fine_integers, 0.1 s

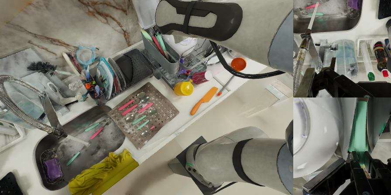R 569 -430 552, 53 5 -85, -5 100 2, 17. L 346 352 594, 48 2 -88, 2 100 3, 87. Camera 131 -47 1014, 36 -26 -90, -58 -81 0
56922,-42983,55248,-587,25853,476,1695,34568,35205,59443,358,26385,319,8748

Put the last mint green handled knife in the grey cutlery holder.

56175,-42220,55360,-619,25594,357,16,34567,35206,59443,358,26385,319,8773
